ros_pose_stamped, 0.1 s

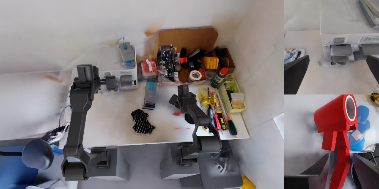R 298 -263 26, 32 -27 -91, -63 -78 1, 35. L 353 214 277, 77 -2 -64, -1 -100 2, 85. Camera -120 -2 940, 50 0 -87, -2 -100 -2
right_pose: {position: {x: 0.2976, y: -0.2626, z: 0.0264}, orientation: {x: 0.921, y: -0.324, z: 0.201, w: 0.076}}
right_gripper: {position: 0.0346}
left_pose: {position: {x: 0.3531, y: 0.2139, z: 0.2772}, orientation: {x: 0.905, y: 0.000, z: 0.425, w: 0.012}}
left_gripper: {position: 0.0850}

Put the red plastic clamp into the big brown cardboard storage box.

right_pose: {position: {x: 0.2988, y: -0.2631, z: 0.0204}, orientation: {x: 0.922, y: -0.324, z: 0.195, w: 0.079}}
right_gripper: {position: 0.0265}
left_gripper: {position: 0.0856}
